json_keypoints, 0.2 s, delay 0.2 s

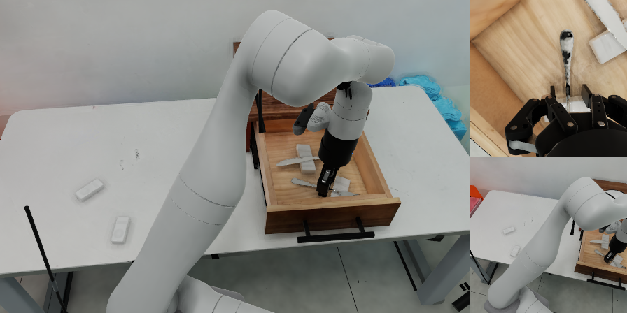R 482 -88 59, 0 0 -100, 99 -11 0, 46. Camera -194 -88 858, 64 23 -73, 35 -94 0
{"arm": {"points": [482.2, -87.6, 179.1, 449.3, -84.0, 59.1, 514.6, -91.5, 59.0]}}

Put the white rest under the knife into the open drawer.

{"arm": {"points": [481.4, -85.6, 212.8, 447.4, -81.9, 93.0, 513.9, -89.2, 92.6]}}
